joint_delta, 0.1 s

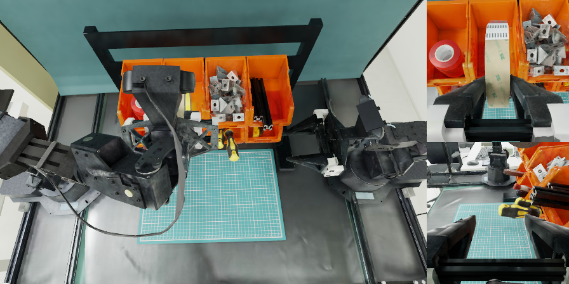R joints -1 -55 68 -1 -5 3, 1 -183 267, 0 99 -13, 100 -1 -2, 60. L joints -20 16 -32 57 114 -87, 23 62 376, 80 -2 -60, -3 -100 -1, 24. Camera -210 -4 758, 42 0 -91, -3 -100 -2

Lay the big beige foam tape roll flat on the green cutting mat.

L453506495549524506476
